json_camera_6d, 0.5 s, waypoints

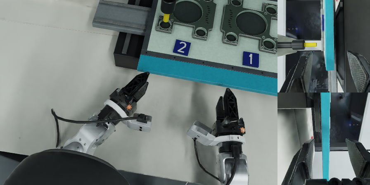R 200 11 608, 4 -92 40, 1 -40 -92, 45. L 16 -28 630, 66 -68 31, -2 40 91, 46. Camera 682, 0 -40 -92
{"right": {"position": [0.200, 0.011, 0.608], "rotation": [-0.999, -0.035, 0.007, 0.008, -0.399, -0.917], "gripper": 0.045}, "left": {"position": [0.016, -0.028, 0.630], "rotation": [0.747, 0.613, -0.256, -0.018, 0.403, 0.915], "gripper": 0.046}}

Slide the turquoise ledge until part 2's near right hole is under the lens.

{"right": {"position": [0.162, 0.020, 0.609], "rotation": [-1.000, -0.012, 0.009, -0.004, -0.411, -0.912], "gripper": 0.046}, "left": {"position": [0.019, -0.065, 0.646], "rotation": [0.788, 0.566, -0.242, -0.012, 0.408, 0.913], "gripper": 0.036}}
